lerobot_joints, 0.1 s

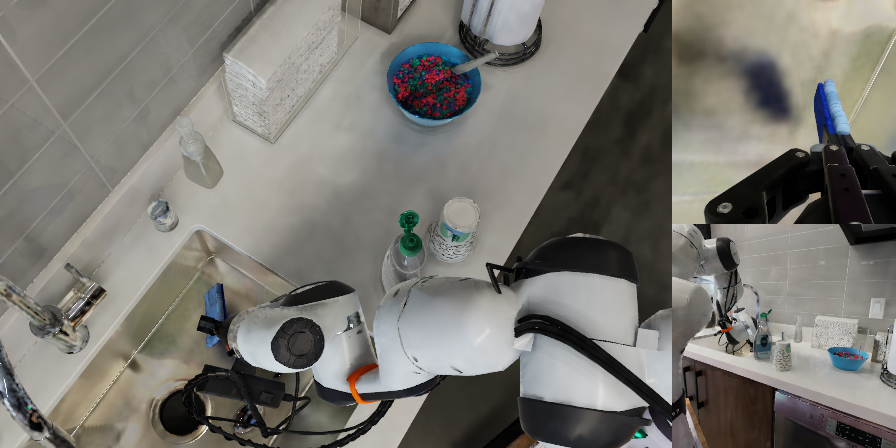R joints 54 48 -15 -101 -29 179 124, 561 507 -71, 48 22 -85, 62 60 50, 5. Camera 219 508 1062, 31 -23 -92, -60 -80 0
{"j1.pos": 54.3, "j2.pos": 48.5, "j3.pos": -15.4, "j4.pos": -101.4, "j5.pos": -29.2, "j6.pos": 178.5, "j7.pos": 123.9, "grip.pos": 6}

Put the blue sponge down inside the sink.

{"j1.pos": 51.6, "j2.pos": 49.5, "j3.pos": -12.0, "j4.pos": -99.9, "j5.pos": -29.2, "j6.pos": 176.0, "j7.pos": 120.8, "grip.pos": 0}
